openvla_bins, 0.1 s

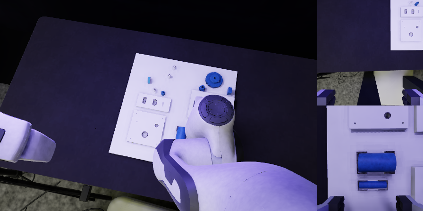R 113 103 736, 0 34 94, 20 -92 33, 60. L -290 82 494, 1 35 94, 98 20 -8, 78. Camera 807, 0 -33 -94

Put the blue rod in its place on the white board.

128 127 128 128 129 132 199 128 128 128 128 128 128 255
